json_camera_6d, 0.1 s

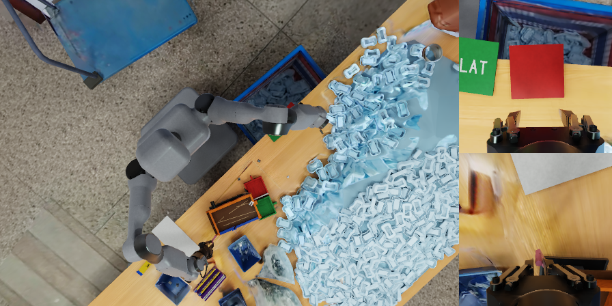R -91 469 1946, 30 -19 93, -46 -89 -3, 14. L 387 -169 1960, 0 -3 100, 66 -75 -2, 60. Camera 2011, 1 4 -100
{"right": {"position": [-0.091, 0.469, 1.946], "rotation": [-0.835, 0.420, 0.355, -0.460, -0.888, -0.030], "gripper": 0.014}, "left": {"position": [0.387, -0.169, 1.960], "rotation": [-0.755, -0.656, -0.020, 0.656, -0.755, -0.019], "gripper": 0.060}}

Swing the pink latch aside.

{"right": {"position": [-0.094, 0.471, 1.940], "rotation": [-0.837, 0.418, 0.352, -0.459, -0.888, -0.036], "gripper": 0.020}, "left": {"position": [0.387, -0.169, 1.960], "rotation": [-0.755, -0.656, -0.019, 0.656, -0.755, -0.020], "gripper": 0.060}}
